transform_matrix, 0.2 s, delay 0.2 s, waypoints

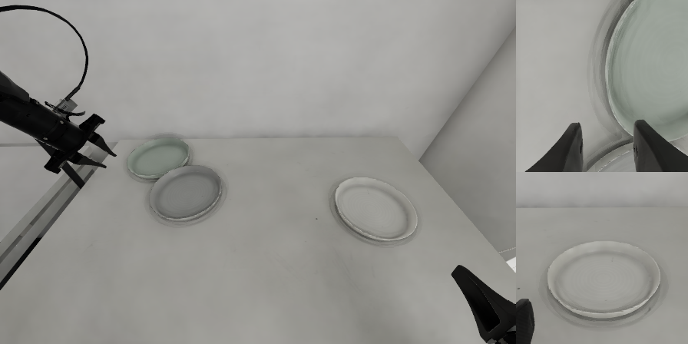R 177 -282 156, 97 7 -23, 7 -100 -2, 88. L 468 396 104, 33 -22 -92, 78 -48 39, 27. Camera 87 21 430, 71 0 -70, 0 -100 0
right matrix: 0.231 0.072 0.970 0.177 0.002 -0.997 0.073 -0.282 0.973 -0.015 -0.231 0.156; gripper: 0.088
left matrix: 0.528 0.784 0.327 0.468 0.849 -0.479 -0.221 0.396 -0.017 0.395 -0.919 0.104; gripper: 0.027

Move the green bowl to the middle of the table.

left matrix: 0.530 0.784 0.323 0.478 0.848 -0.480 -0.225 0.393 -0.022 0.393 -0.919 0.082; gripper: 0.026
